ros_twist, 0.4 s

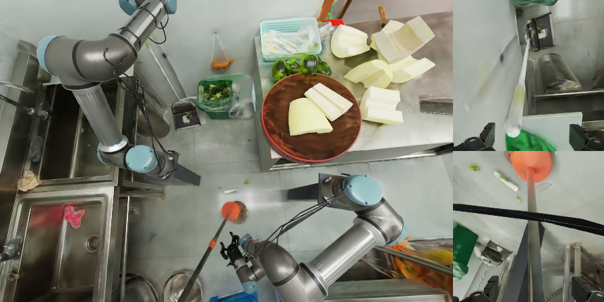R -351 69 -311, 58 57 -59, -79 56 -24, 87. L 705 653 185, -2 45 -89, -100 -8 -1, 88. Camera -107 -1 984, 24 11 -97, 15 -99 -8

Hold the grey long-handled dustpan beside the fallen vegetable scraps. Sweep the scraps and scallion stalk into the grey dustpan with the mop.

right_twist: {linear: {x: 0.022, y: 0.029, z: -0.032}, angular: {x: 0.02, y: -0.02, z: -0.08}}
right_gripper: {position: 0.087}
left_twist: {linear: {x: -0.002, y: 0.024, z: -0.043}, angular: {x: 0.00, y: 0.00, z: 0.14}}
left_gripper: {position: 0.088}
